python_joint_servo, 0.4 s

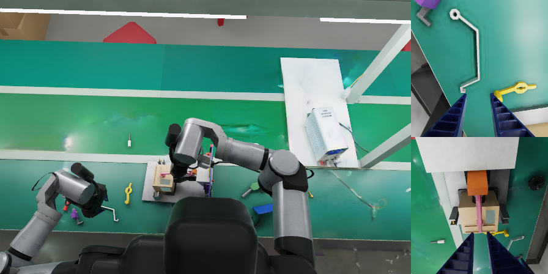R joints -88 -23 64 -83 -80 80 80, 358 97 199, 0 17 -99, -100 5 0, 20. L joints 4 66 -2 -117 65 86 -11, 240 374 87, 1 -1 -100, 97 -23 1, 34. Camera 30 -11 1227, 41 0 -91, 3 -100 1
right.servo_j([-1.531, -0.400, 1.118, -1.447, -1.401, 1.404, 1.397])
right.gripper.move(0.020)
left.servo_j([0.069, 1.149, -0.043, -2.038, 1.127, 1.495, -0.194])
left.gripper.move(0.034)

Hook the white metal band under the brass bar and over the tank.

right.gripper.move(0.021)
left.servo_j([0.044, 1.148, -0.067, -2.014, 1.120, 1.504, -0.191])
left.gripper.move(0.033)
